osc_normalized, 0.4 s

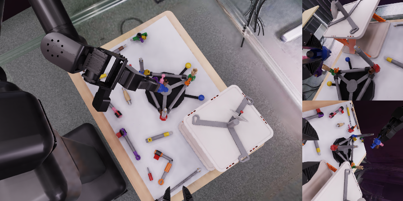R 296 -303 272, 44 77 -46, 87 -49 0, 39. L 416 21 300, 58 -34 -74, -14 85 -51, 17. Camera 270 -193 1102, 13 21 -97, 85 -53 0

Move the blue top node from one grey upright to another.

[0.002, -0.001, 0.000, -0.004, 0.001, -0.002, 0.15, -0.038, 0.233, 0.034, -0.002, -0.003, -0.446, 1.00]
